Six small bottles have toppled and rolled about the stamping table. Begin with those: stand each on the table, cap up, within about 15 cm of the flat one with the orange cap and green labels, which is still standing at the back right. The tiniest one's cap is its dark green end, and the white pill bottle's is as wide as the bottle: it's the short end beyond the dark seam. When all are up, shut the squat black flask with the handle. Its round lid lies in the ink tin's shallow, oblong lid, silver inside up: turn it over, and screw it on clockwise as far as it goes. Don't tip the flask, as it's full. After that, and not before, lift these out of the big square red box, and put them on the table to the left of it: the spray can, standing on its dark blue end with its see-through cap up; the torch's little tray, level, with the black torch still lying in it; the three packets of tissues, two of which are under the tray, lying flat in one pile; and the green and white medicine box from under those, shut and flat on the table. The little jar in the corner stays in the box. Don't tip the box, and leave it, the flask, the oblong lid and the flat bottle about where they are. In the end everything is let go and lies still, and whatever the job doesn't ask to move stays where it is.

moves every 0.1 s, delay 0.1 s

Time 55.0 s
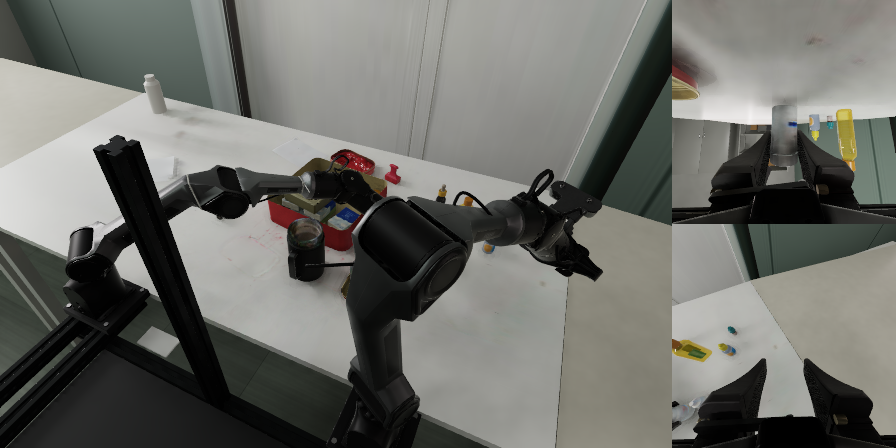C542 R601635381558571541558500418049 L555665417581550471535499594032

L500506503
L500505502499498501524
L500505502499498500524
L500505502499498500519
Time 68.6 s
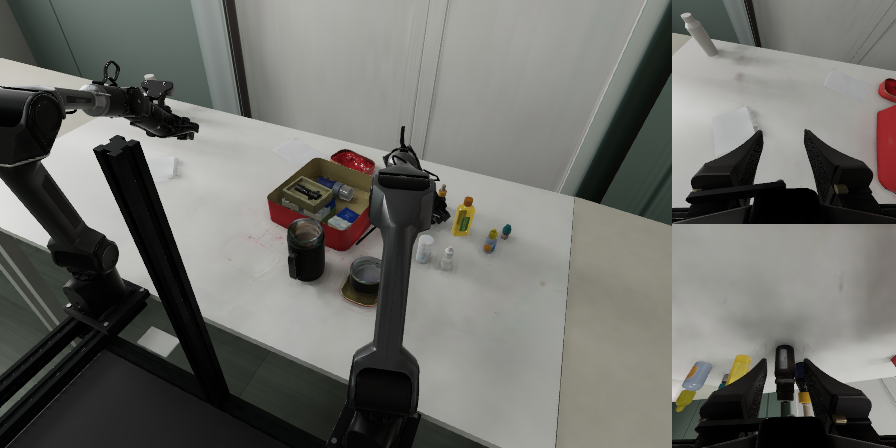C542 R563672451547585525451502587047 L404636488514571569598499481054

R500507499
R500505499
R501504499
R501503499
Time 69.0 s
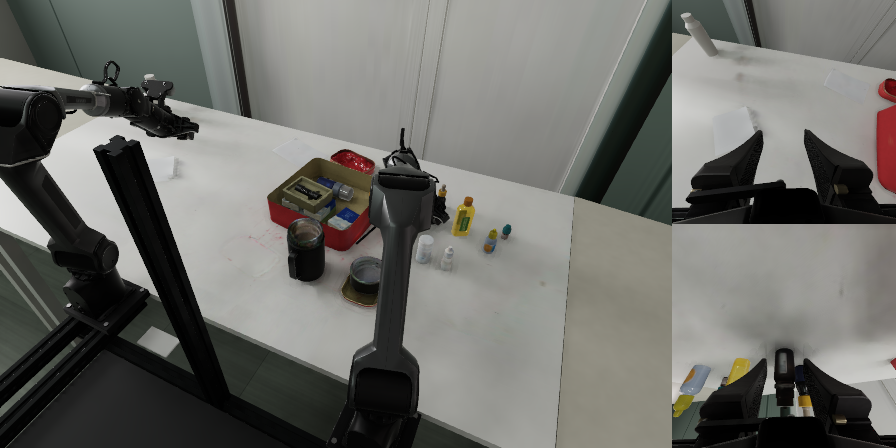C542 R562673451546585525451501587047 L404636488514571569598499481054

R501502499
R501502499
hold
hold
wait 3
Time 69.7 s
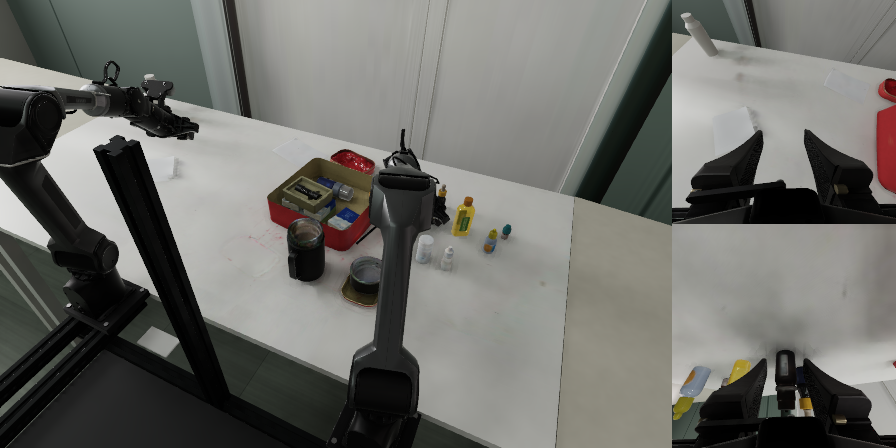C542 R562673450546585525452501587047 L404636488514571569598499481054

hold
R500486500
R500472500
R492453492502506504500
R484436485505511507500
R472441473508520513500
R463455465510527518500
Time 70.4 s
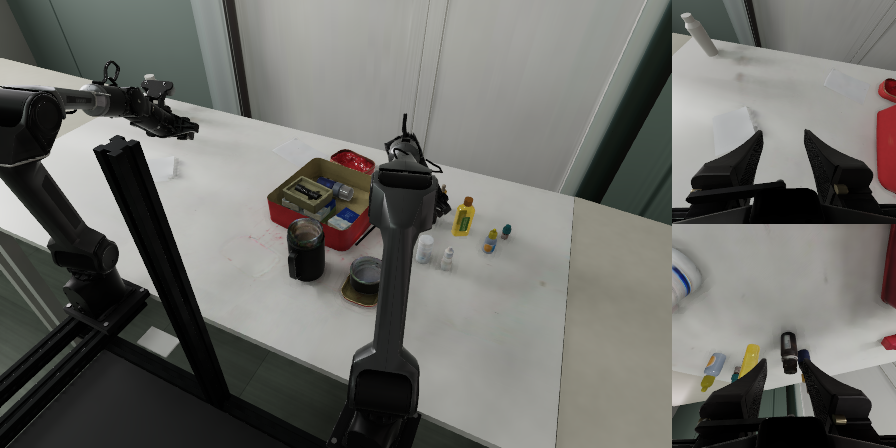C542 R561661447545586523458497591047 L404636488514571569598499481054

R456473458509532521540
R453484454508533522540
R454488453507534522538
R454488454507535521519
